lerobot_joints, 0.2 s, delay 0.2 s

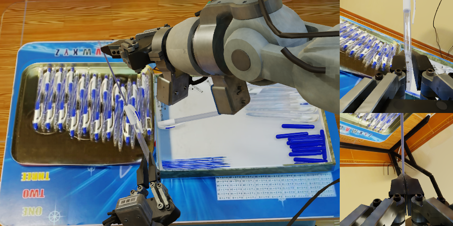R joints 45 58 -92 91 -58 14 3, 611 76 235, 41 72 -56, -71 64 30, 2. L joints 53 -69 34 -104 -29 -21 -66, 492 14 97, 100 5 -7, 7 -91 40, 9. Camera 88 -18 916, 51 0 -86, -1 -100 0
{"right_j1.pos": 45.4, "right_j2.pos": 57.7, "right_j3.pos": -91.6, "right_j4.pos": 90.9, "right_j5.pos": -57.9, "right_j6.pos": 13.9, "right_j7.pos": 3.0, "right_grip.pos": 2, "left_j1.pos": 53.3, "left_j2.pos": -69.4, "left_j3.pos": 34.5, "left_j4.pos": -104.3, "left_j5.pos": -29.3, "left_j6.pos": -20.8, "left_j7.pos": -65.6, "left_grip.pos": 9}

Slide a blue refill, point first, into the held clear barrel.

{"right_j1.pos": 43.4, "right_j2.pos": 53.9, "right_j3.pos": -93.1, "right_j4.pos": 96.5, "right_j5.pos": -61.2, "right_j6.pos": 10.6, "right_j7.pos": 1.3, "right_grip.pos": 0, "left_j1.pos": 53.3, "left_j2.pos": -69.4, "left_j3.pos": 34.5, "left_j4.pos": -104.3, "left_j5.pos": -29.3, "left_j6.pos": -20.8, "left_j7.pos": -65.6, "left_grip.pos": 0}
